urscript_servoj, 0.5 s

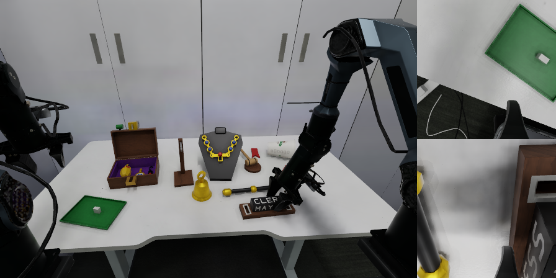R joints 5 131 -43 82 21 11, 255 -201 37, -2 36 -93, -100 -7 0, 50. L joints 22 79 -32 -1 30 1, 229 402 222, 23 10 -97, 39 -92 -1, 49. Camera -175 34 505, 87 -5 -48, -6 -100 0
servoj([0.0856, 2.2917, -0.7452, 1.4337, 0.3689, 0.1841]) # right
rq_move(128) # right
servoj([0.3873, 1.3760, -0.5555, -0.0147, 0.5262, 0.0134]) # left
rq_move(129) # left

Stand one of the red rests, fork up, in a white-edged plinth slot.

servoj([0.0501, 2.2027, -0.7213, 1.2374, 0.3912, 0.3633]) # right
rq_move(127) # right
rq_move(128) # left
